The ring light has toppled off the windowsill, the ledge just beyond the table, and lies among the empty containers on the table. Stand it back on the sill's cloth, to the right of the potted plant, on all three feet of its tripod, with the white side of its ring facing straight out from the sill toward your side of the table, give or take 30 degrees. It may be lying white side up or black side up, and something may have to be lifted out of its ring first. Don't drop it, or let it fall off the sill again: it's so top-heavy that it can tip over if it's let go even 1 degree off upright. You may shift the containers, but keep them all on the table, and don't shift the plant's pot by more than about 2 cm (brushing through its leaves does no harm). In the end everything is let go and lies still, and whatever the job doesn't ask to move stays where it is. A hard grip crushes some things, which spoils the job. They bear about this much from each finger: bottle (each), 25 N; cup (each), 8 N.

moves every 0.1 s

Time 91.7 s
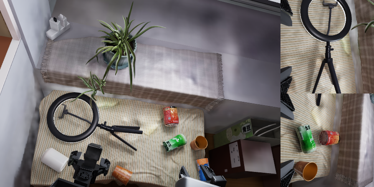C561 R619741284492557582600500509083e627674152 L508742289512581558598501478083e483692180

L500498497500497499491
L499497493500494498491
L498494487501488496483
L497492484501483495487e528484470
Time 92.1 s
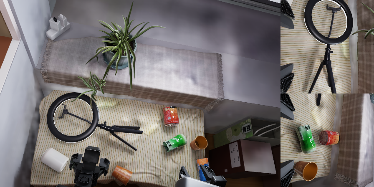C561 R619741284492557582600500509083e627674152 L507740286508580560600497491071e490690174

L497494483501478493483e536481470
L496495485501475491488
L496499491500474491483
L494505498500475491488
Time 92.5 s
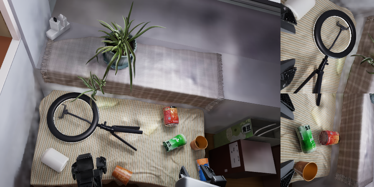C561 R619741284492557582600500509083e627674152 L505738283494578562595486526053e498684166

L497510510501475490483e498502502
L497514517501475490488e498512512
L498518529501476491486
L498521537502476491491
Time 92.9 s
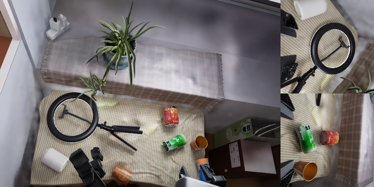C561 R619741284492557582600500509083e627674152 L502744291481579558576474559037e500689172

L498523547503476491494e502534547
L497526552502477491500e499534556
L497527558502479492500
L496527560502479493500
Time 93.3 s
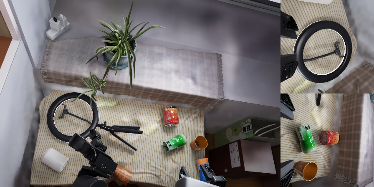C561 R619741284492557582600500509083e627674152 L499755311471581552549466580033e502701193

L497523554502483494500e502518562
L498519548502487495500e498512555
L498514534501491497500
L500509523500494498500
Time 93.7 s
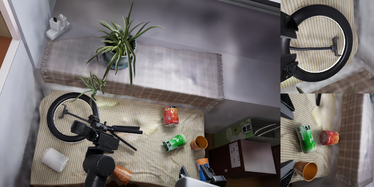C561 R619741284492557582600500509083e627674152 L498763328468582548531462587033e503706211

L500504511500497499500e496501515
L499501504e492500506
hold
hold
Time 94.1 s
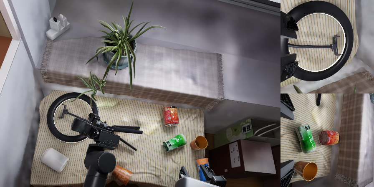C561 R619741284492557582600500509083e627674152 L498763329467582547530461587033e502706215

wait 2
L498505503
L496510506
L490520512
L486527517e481499522
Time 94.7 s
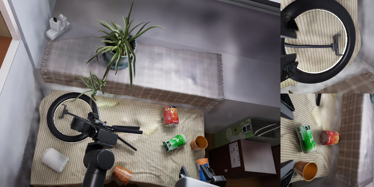C561 R619741284492557582600500509083e627674152 L496770333468582547529461587033e502706218

L485526516e477499523
L488521515
L495514510
L497508505
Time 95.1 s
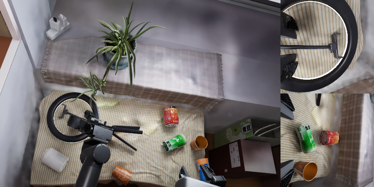C561 R619741284492557582600500509083e627674152 L492777338467582547530462587033e496705225

L499502503501500499466e484498507
L500500501501500499466e480497506
L499499501500501501476
L501501500500501501490
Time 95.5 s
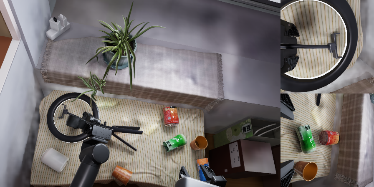C561 R619741284492557582600500509083e627674152 L492778338468582548529461587010e492705227

L501500500500500500490
L501500500500500500490e488497505
L501494499e484496505
L500487500
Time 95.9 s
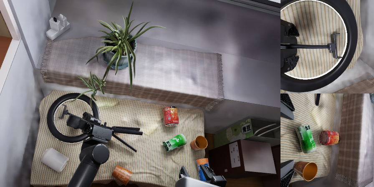C561 R619741284492557582600500509083e627674152 L492777337468582547530462588010e488704228

L500471500
L499459498
L499454497
L499454496
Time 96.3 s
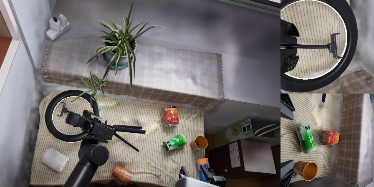C561 R619741284492557582600500509083e627674152 L492762335467582546530462588010e484703225

L500465498
L500476499
L499489499
L499494501
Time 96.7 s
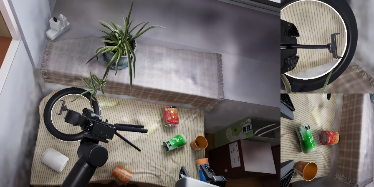C561 R619741284492557582600500509083e627674152 L492755334467582547530462587010e481702224

L500497502
L500497502
L500497502
L500497502
L501497502
L501498501
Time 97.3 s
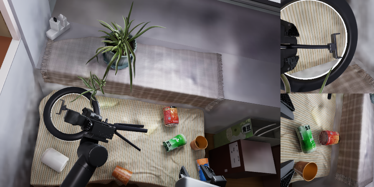C561 R619741284492557582600500509083e627674152 L492754335468582548530461587010e481702225

hold
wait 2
L505494500502502500490
L510489500504504501490
Re520497503 L521479498509509501490
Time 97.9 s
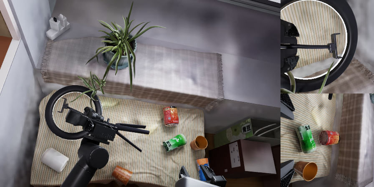C561 R619741284492557582600500509083e627674152 L494751335469580551532458585010e480702224

Re527496504 L529471497512512501490
L537462495516515502490
L542457494519517503490
Re523496504 L544458492519518502490e492495471
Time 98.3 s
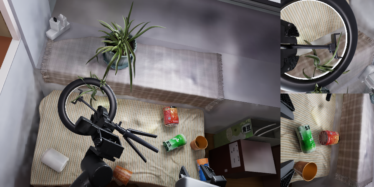C561 R619741284493557582600500509083e632673153 L510733335482562577551439561010e475700214

Re528495506 L543460491519519502490e492494473
R501494503501497500493 L541462490519518502490
R501488507502494502493 L540464490519518503490
R505475516505488503486 L539465490519518503490
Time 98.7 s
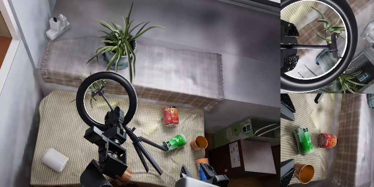C561 R618738286485555582599503517078e641671155 L527716332504536593565428525010e470697207

R506465522507484504488 L537466489519518502490
R508455528509480505484 L536468488519518502490
R507450531510477506489 L535470488520518503490
R507450530511477505485 L533473488520518503490e492495498
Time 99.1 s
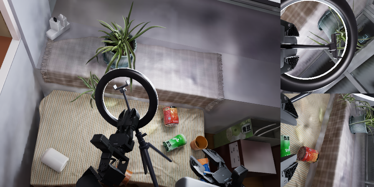C561 R618721295454543578587508548061e655671163 L543701327529508595568429485010e464694206

R503451528511477505489 L531476488519518503490e494496500
R498453525511476506485 L528479488519517503490
R496454524511476506489 L527479488519517503490
R492456521511477507486 L526479487520518502490
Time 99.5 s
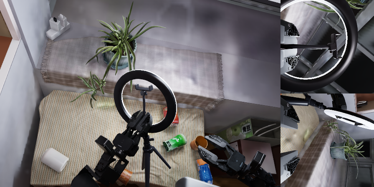C561 R616703301424527559563506577046e668673178 L556691321554483583561440448010e462693209

R488456518511477507490 L525480487520518502490
R483459514510477507489 L523484487520517503490
R481459513510477507493 L523484486520517502490
R477460509510476508500 L521487486520517502490
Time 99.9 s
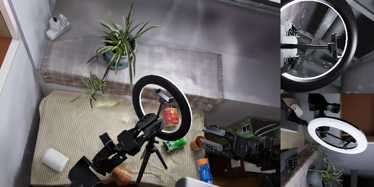C561 R609690303407513534535500594035e675675195 L565685315572466561547459422010e462693215

R475461507510476508500 L520487486521517502490
R472463503510477507500 L517489487520517502490
R469464501510478507500 L515490486520517502490
R470468499508480507500 L513493486520517502490e517507526
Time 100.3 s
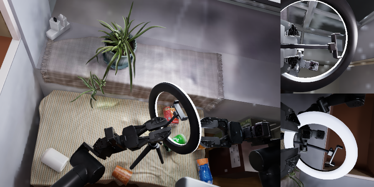C561 R594675301400500494494487599034e672681219 L574680306586454523520490403010e466696227

R473471499507483507500 L512494486520517502490e520507527
R482478501505489505500 L507495490517514501490
R489485502503494503500 L504495492515512501490
R498491504 L504498494511509500490
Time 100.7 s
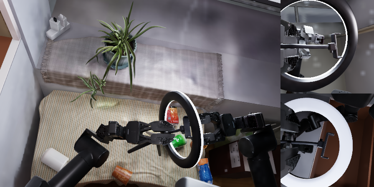C561 R586669299403495476478479595034e667684230 L576679300589454493499514401010e472697237

R502494505 L502498497507505500490
R504495506 L501499500503502500490
R504495506
R504495505
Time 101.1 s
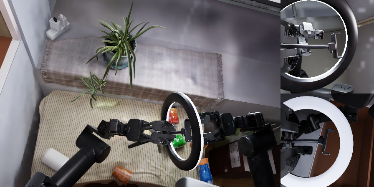C561 R586669299403495476478479595034e666684231 L577679299589455487495519402010e474697240

R504496505
R502497504
R501498502
R501499501
